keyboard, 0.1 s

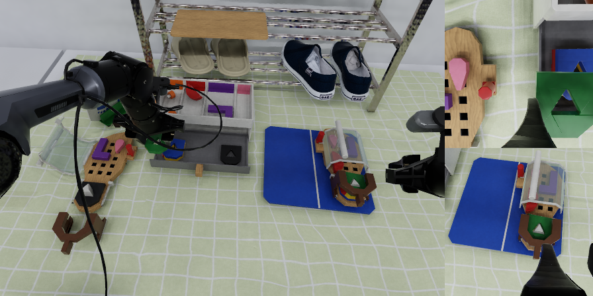R 309 375 275, -2 76 65, 100 0 4, 31. L -139 492 434, 2 97 24, 100 0 -9, 51. Camera 579, 2 77 64, 100 -2 0

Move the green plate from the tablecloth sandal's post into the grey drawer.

L> d23 f5 w4 x41
